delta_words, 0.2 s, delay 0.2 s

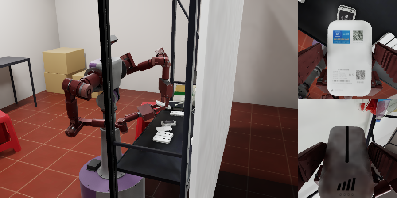R 90 665 1677, 93 -26 26, -26 1 96, 63. L 109 646 1684, -1 100 2, 28 2 -96, 74. Camera 816, 0 34 94, 100 0 0

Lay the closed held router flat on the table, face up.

R up 2 away 4 tipaway 0 close 41 L right 27 up 57 away 10 tipaway 0 close 1
